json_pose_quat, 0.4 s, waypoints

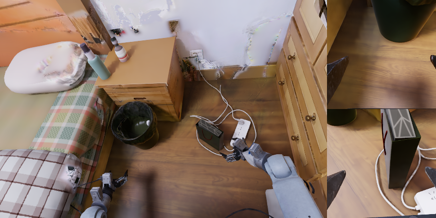R 437 -381 208, 66 49 -57, 59 -80 0, 101. L 425 219 233, 82 -11 -56, -15 -99 -2, 101. Camera 75 -248 1186, 58 14 -81, -13 -96 -26
{"right": {"position": [0.437, -0.381, 0.208], "rotation": [0.145, -0.842, -0.278, -0.439], "gripper": 0.101}, "left": {"position": [0.425, 0.219, 0.233], "rotation": [0.028, 0.881, -0.069, 0.467], "gripper": 0.101}}

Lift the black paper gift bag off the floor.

{"right": {"position": [0.464, -0.418, 0.203], "rotation": [0.160, -0.829, -0.315, -0.433]}}
